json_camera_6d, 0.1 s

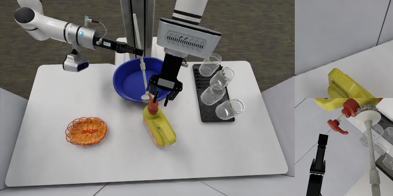R -25 -146 432, 97 23 8, 2 -41 91, 15. L 40 4 397, -19 80 56, -95 -29 10, 25. Camera 650, 2 -36 -93
{"right": {"position": [-0.025, -0.146, 0.432], "rotation": [-0.243, 0.883, 0.402, 0.020, -0.410, 0.912], "gripper": 0.015}, "left": {"position": [0.040, 0.004, 0.397], "rotation": [-0.242, 0.518, -0.820, -0.952, -0.292, 0.096], "gripper": 0.025}}

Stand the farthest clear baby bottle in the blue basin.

{"right": {"position": [-0.025, -0.146, 0.432], "rotation": [-0.244, 0.882, 0.403, 0.022, -0.411, 0.911], "gripper": 0.000}, "left": {"position": [0.042, 0.005, 0.397], "rotation": [-0.239, 0.520, -0.820, -0.953, -0.288, 0.095], "gripper": 0.027}}
